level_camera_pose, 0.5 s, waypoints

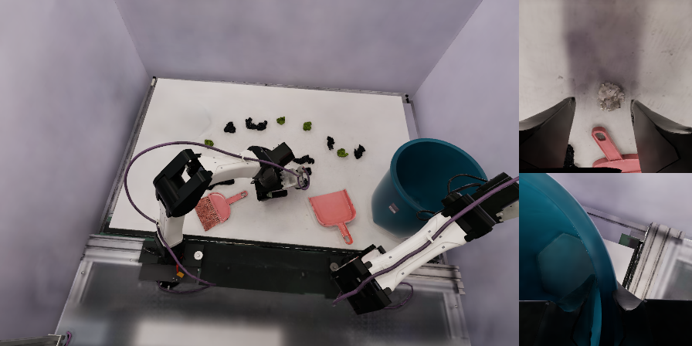R 536 699 232, 68 69 22, 23 8 -97, 10. L 28 921 402, 24 97 7, 13 4 -99, 57. Camera 947, 1 89 46, 100 -1 0
R634675308568569522523508403010 L507730351524597507513504401057

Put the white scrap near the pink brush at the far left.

R633677308567571522525507403000 L507732348526597503512500401057
